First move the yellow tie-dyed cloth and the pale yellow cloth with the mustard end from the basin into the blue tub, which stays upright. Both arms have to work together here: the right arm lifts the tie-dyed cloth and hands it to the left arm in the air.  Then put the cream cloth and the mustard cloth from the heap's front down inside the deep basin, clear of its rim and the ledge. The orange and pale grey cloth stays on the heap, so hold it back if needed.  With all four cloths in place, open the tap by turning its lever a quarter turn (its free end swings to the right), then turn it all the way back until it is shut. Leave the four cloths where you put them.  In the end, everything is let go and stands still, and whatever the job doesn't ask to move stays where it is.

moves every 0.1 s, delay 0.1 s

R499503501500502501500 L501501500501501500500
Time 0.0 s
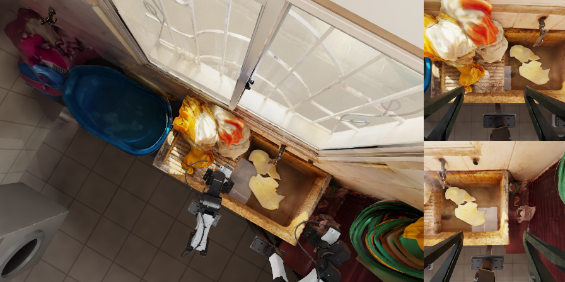C586 R635789159521589540587501451098 L514790227523589539588499452098

R498505502500503501500 L501501499502503500500
R494514505500509503500 L503504498505508501500
R490520510500514504500 L506504495509513501500
R485527510500521506495 L508505492512518502500
R485528510500526506495 L510505490513522502500
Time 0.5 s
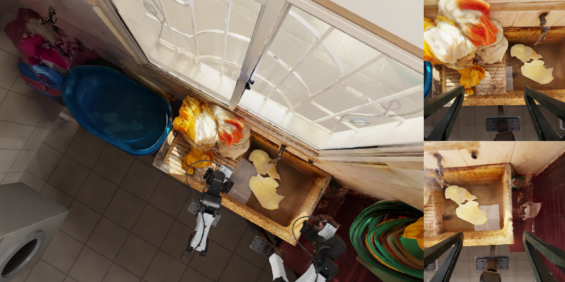C586 R632797162518591536584505446097 L514794228523588541585502447098

R485529509500530506494 L513506488514525502500
R487529509501532506500 L514507488514526503500
R487530510501533506500 L515507488514527503500
R488531510500533506500 L516507488514527503500
R488533512500532506495 L516508488513527502500
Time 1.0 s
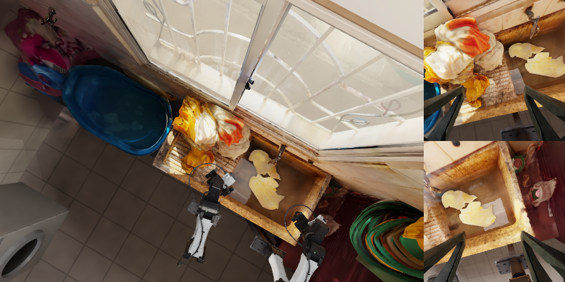C586 R624811167519594527563510423091 L517799225531582549568517428098

R488536513499532507495 L516508488513527502500
R487536513499532507494 L516507488514527502500
R487536513499532507500 L516507488514527502500
R487536513500531507500 L516507488515527502500
R486536513499531507500 L516507488515528502500
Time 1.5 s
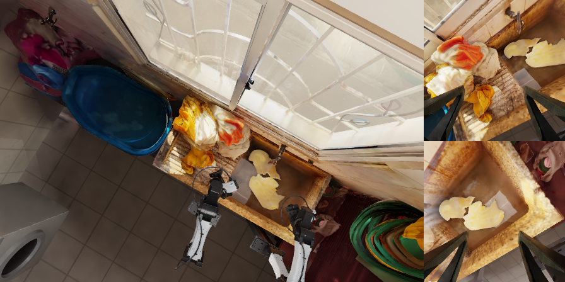C586 R616827173516597517532512406083 L521804223543575551543533416098

R485536513499531507495 L516507487515528502500
R484536515499531507495 L516507488515528502500
R483537514499530507495 L515506488514526502500
R482537514499530508500 L514505489513524501500
R487524509500522506500 L510500492510517500500
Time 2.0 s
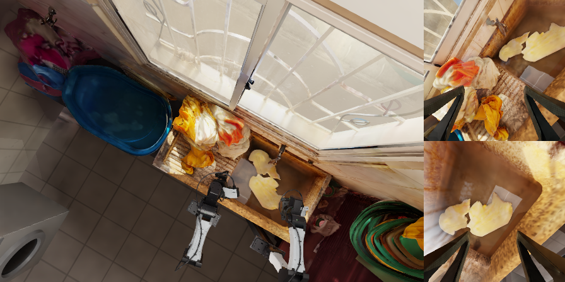C586 R610842179512599509496510401076 L526810220555569547513548413098

R488522508500520505500 L507497494507512499500
R488520510501519505500 L505495496505508498500
R487524510499518505500 L504495497504506498500
R490517505499513504500 L504495497503505498500
R491514505500511503495 L503495498502503498500
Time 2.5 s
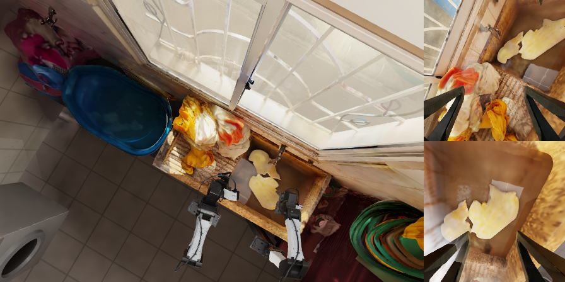C586 R606852182507600506473507404076 L527811218559568544502554416098

R492512506500510503495 L503495498502503497500
R492513505499509503500 L502495498502502497500
R492512504499508503500 L502496498501502498500
R493509506500507502500 L501497498
R493509505500507502500
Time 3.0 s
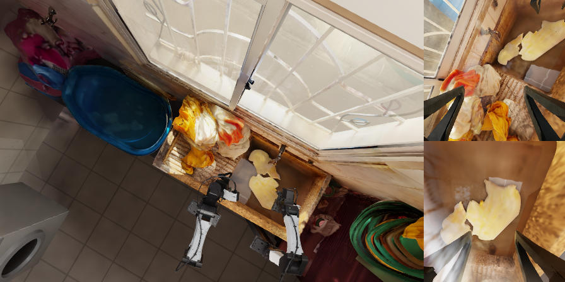C586 R604856184504600504462505408071 L528810218561566544501555417098

R495507504500505501500
R495506505501505501500
R495507505500505501500
R495507503500504501500
R496505502
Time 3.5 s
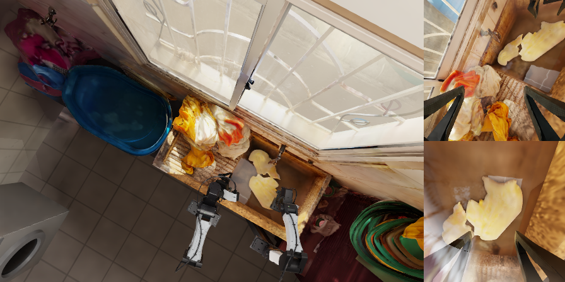C586 R602858185502600504456505410071 L528810218562566544501555417098

R497502502
R497502501
R498502501
R498502501
R499502501 L500498501
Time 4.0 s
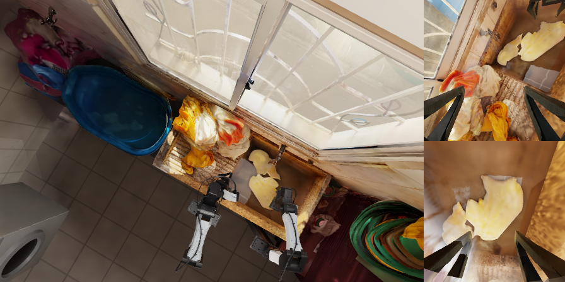C586 R602859185502600505455505411071 L528810218561566544501555416098

L500498501
L500499501
L500498501
L500499501
L500498501
L500498501
R500504500 L500498501
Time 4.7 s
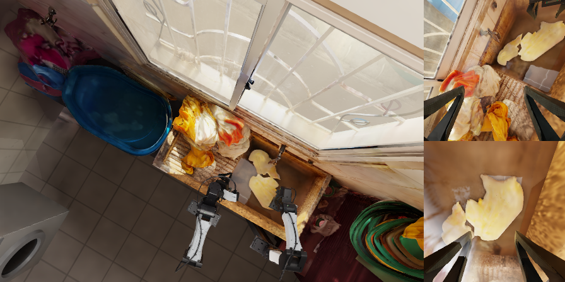C586 R601859185502600504454505411071 L528810218561566544501555416098

R501507500
R501521498
R501534497
R501528495
R501529494497499500500
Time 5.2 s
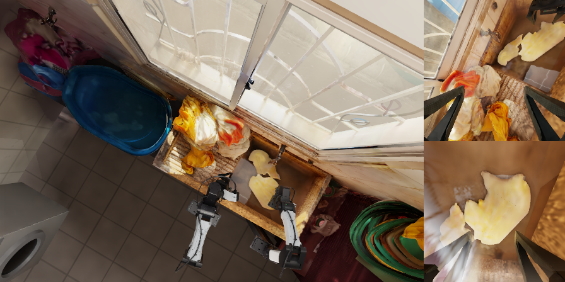C586 R602867186502600506454506411071 L528810218561566544501555416098

R502530498
R503534497
R502532493497499500500
R503525496
R503519497
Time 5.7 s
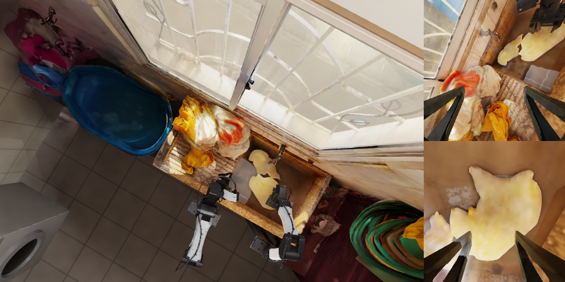C586 R601880186502600505454505411071 L528810218561566544501555416098

R503516497
R503510497
R503509498
R503508499
R503509498
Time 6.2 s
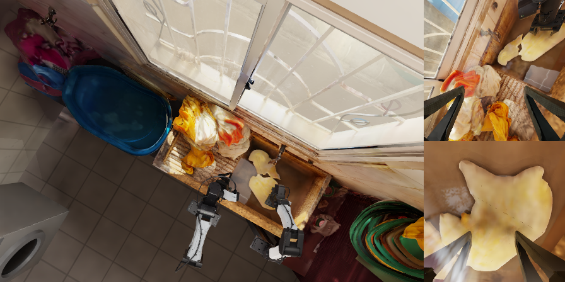C586 R601886185502600504454505411071 L528810218561566544501555416098

R503509498
R503508497
R503508497
R503509497
R503508497
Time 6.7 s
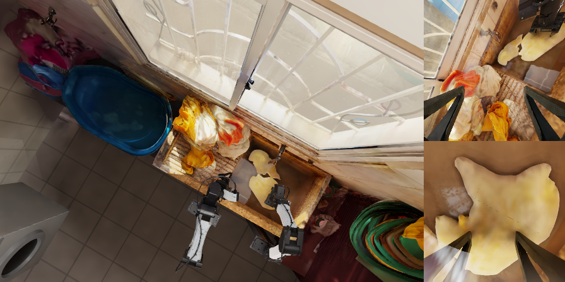C586 R601888185502600505454505411071 L528810218561566544501555416098

R503507497
R503507497499499500460
R503507497499499500460
R504507499499499499460
R505507498499499499467
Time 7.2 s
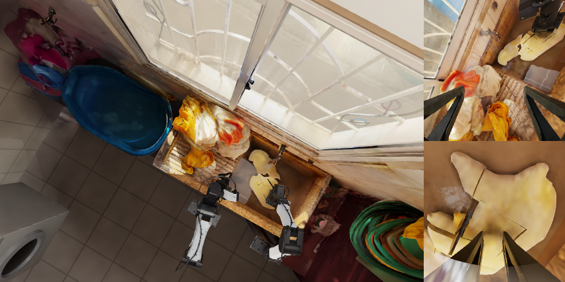C586 R601888185501600505455505411027 L528810218561566544501555416098

R505507497499499499478
R504506496498500499491
R504506495498500499492
R503505495498499500492
R503505495
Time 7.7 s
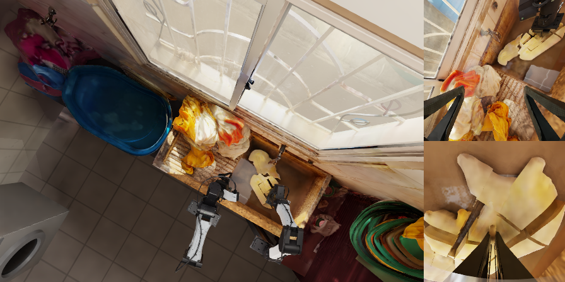C586 R601889186501600506455506411009 L528810218561566544501555416098

R502505496
R502505496
R502504496
R502504496
R502504496
R502504496
R502504496
R502504496
R502504496
R502504496
R502504496
R502504496
R502502496
R503499497
R504488499 L502501500501501499500
R505478502 L503502500502501499500
R506464506500496499492 L508505499506505499500
R508451512504494497492 L512510497509508498500
R510452516507494496492 L511515493506508499500
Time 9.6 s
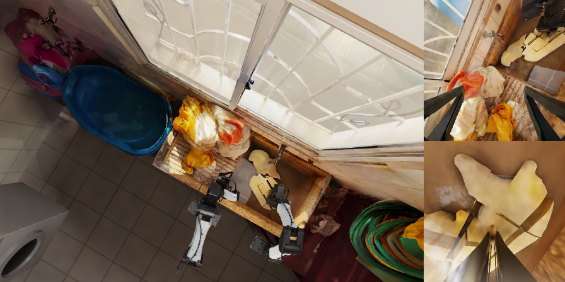C586 R600886184499600500456499410009 L529808220563561548501560420098

R510448519509490494492 L512520491506510500500
R508441521511487494492 L515519491508513500500
R508433527514485494492 L517520490509514500500
R508427533517483494492 L518521489509515500500
R508426533517481493492 L518521488510515499500
